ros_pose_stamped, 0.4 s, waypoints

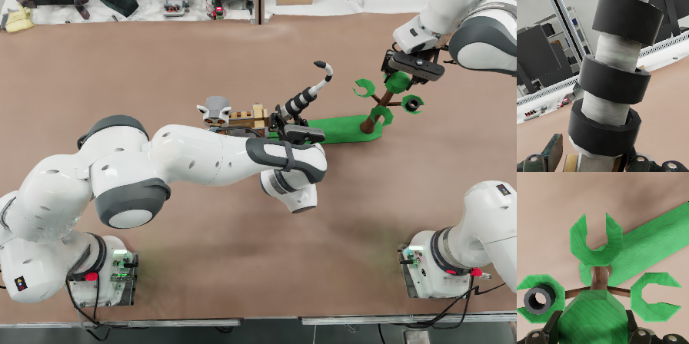R 458 -387 280, -2 1 -100, 40 92 0, 59. L 444 -72 159, 98 7 -18, 1 -93 -35, 57. Camera -94 18 1032, 35 1 -94, -1 -100 -1
right_pose: {position: {x: 0.4584, y: -0.3875, z: 0.2799}, orientation: {x: -0.202, y: -0.979, z: -0.001, w: 0.010}}
right_gripper: {position: 0.0586}
left_pose: {position: {x: 0.4442, y: -0.0723, z: 0.1594}, orientation: {x: -0.758, y: 0.113, z: -0.626, w: 0.141}}
left_gripper: {position: 0.0568}

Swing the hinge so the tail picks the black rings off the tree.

right_pose: {position: {x: 0.4572, y: -0.3879, z: 0.2769}, orientation: {x: -0.526, y: -0.850, z: -0.002, w: 0.010}}
right_gripper: {position: 0.0184}
left_pose: {position: {x: 0.4392, y: -0.0489, z: 0.1716}, orientation: {x: -0.761, y: 0.068, z: -0.636, w: 0.109}}
left_gripper: {position: 0.0561}
